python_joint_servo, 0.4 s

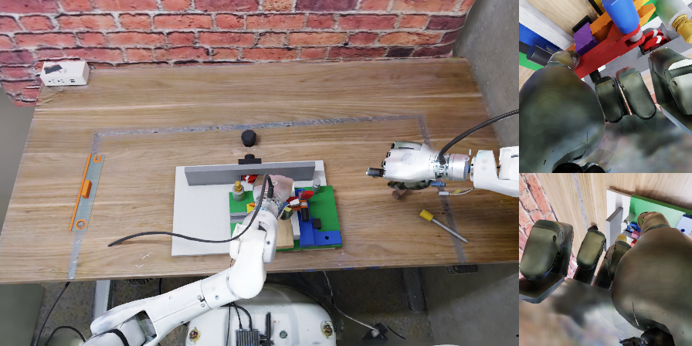R joints -55 -75 10 -96 -41 67 3, 459 -294 233, 7 25 -97, -50 -83 -25, 27, tips 41 -142 239, 43 -178 239, 32 -140 150, 53 -143 142, 67 -149 120. L joints 35 22 67 -122 82 59 -56, 466 -76 112, 11 -30 -95, 99 8 9, 20, tips -5 151 235, -6 184 235, 4 149 142, 22 154 132, 41 162 118. Camera 0 22 1123, 48 -2 -88, -5 -100 0
right.servo_j([-0.964, -1.303, 0.168, -1.670, -0.714, 1.168, 0.047])
right.gripper.move(0.027)
right.move_thumb(0.041, -0.142, 0.239)
right.move_index(0.043, -0.178, 0.239)
right.move_middle(0.032, -0.140, 0.150)
right.move_ring(0.053, -0.143, 0.142)
right.move_little(0.067, -0.149, 0.120)
left.servo_j([0.604, 0.381, 1.172, -2.125, 1.440, 1.028, -0.981])
left.gripper.move(0.020)
left.move_thumb(-0.005, 0.151, 0.235)
left.move_index(-0.006, 0.184, 0.235)
left.move_middle(0.004, 0.149, 0.142)
left.move_ring(0.022, 0.154, 0.132)
left.move_little(0.041, 0.162, 0.118)

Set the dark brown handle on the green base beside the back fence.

right.gripper.move(0.029)
right.move_thumb(0.042, -0.143, 0.239)
right.move_index(0.043, -0.177, 0.239)
left.servo_j([0.609, 0.380, 1.162, -2.124, 1.436, 1.025, -0.977])
left.gripper.move(0.037)
left.move_thumb(-0.007, 0.145, 0.238)
left.move_index(-0.007, 0.187, 0.236)
left.move_ring(0.022, 0.153, 0.132)
